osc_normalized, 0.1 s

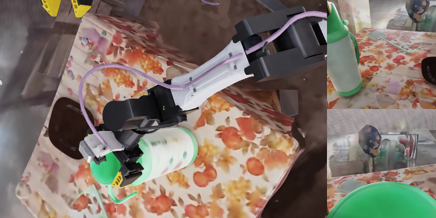R -524 75 164, -98 19 4, 19 98 2, 92. L -280 391 148, -92 -37 -12, -38 93 -1, 94. Camera -107 -298 711, -33 46 -83, 43 -71 -56

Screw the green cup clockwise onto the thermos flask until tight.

[0.000, 0.000, 0.000, 0.000, 0.000, 0.000, -0.83, 0.000, 0.000, 0.000, 0.000, 0.000, 0.000, -1.00]
